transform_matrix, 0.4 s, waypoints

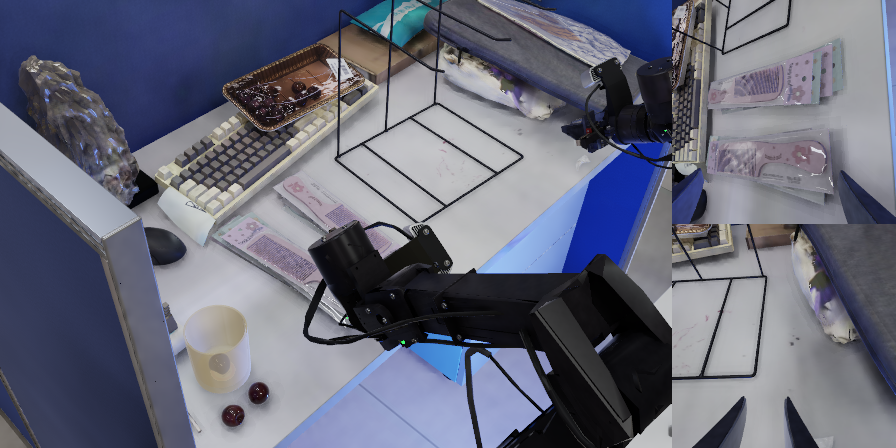R 333 -282 85, 86 0 -51, -5 -99 -9, 27. L 322 201 98, 57 -56 -60, -75 -6 -66, 88. Camera -135 694 843, 52 -49 -70, -69 -73 0
right matrix: 0.506 -0.053 0.861 0.333 -0.100 -0.995 -0.002 -0.282 0.857 -0.085 -0.509 0.085; gripper: 0.027
left matrix: -0.336 -0.748 0.573 0.322 -0.826 -0.058 -0.560 0.201 0.452 -0.662 -0.598 0.098; gripper: 0.088

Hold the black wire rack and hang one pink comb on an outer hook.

right matrix: 0.609 -0.048 0.791 0.356 -0.112 -0.993 0.026 -0.273 0.785 -0.104 -0.611 0.072; gripper: 0.026
left matrix: -0.636 -0.673 0.377 0.350 -0.751 0.425 -0.506 0.171 0.180 -0.605 -0.776 0.094
